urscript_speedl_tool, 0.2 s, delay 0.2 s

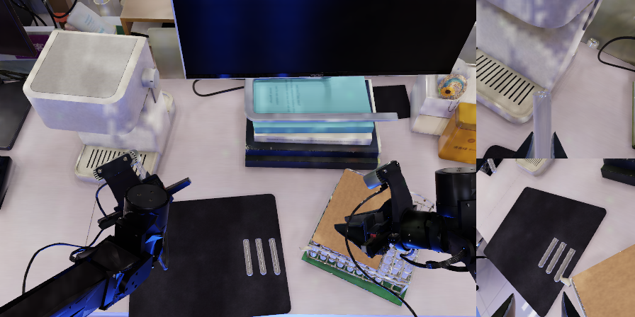R 149 680 313, -76 54 36, 63 49 60, 30. L -192 705 419, -17 41 89, 91 -28 31, 10. Camera 866, -3 84 55, 100 4 0

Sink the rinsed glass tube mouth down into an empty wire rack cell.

speedl(in_tool([-0.008, -0.071, 0.094, 0.09, 0.35, 0.39]), a=5) # right
rq_move(165) # right
speedl(in_tool([-0.048, 0.088, -0.080, 0.27, -0.39, -0.23]), a=5) # left
rq_move(240) # left
